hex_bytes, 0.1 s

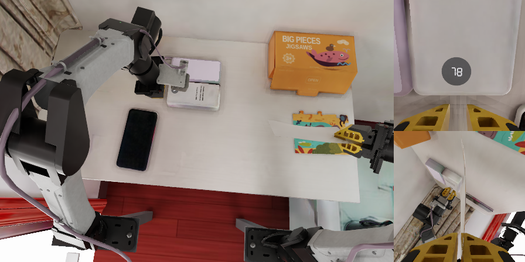R 321 555 137, -76 51 40, -7 55 -83, 2. L -101 668 301, 22 98 -2, -9 0 -100, 13. Camera 698, 0 97 26, 100 0 0

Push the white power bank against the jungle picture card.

800800800800800800FE78517FF809800800800DDF
